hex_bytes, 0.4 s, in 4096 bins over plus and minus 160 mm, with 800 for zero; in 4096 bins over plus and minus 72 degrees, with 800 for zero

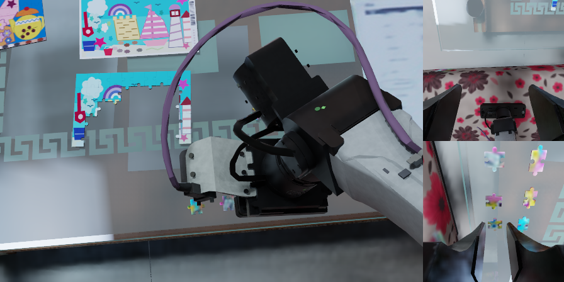R 71 684 166, -26 97 -3, -9 0 100, 27. L -375 411 97, -2 87 50, 100 -1 6, 87. Camera 704, -3 95 32, 100 3 0

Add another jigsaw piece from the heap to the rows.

8278E17B4766809A3AB09800800800800800800000
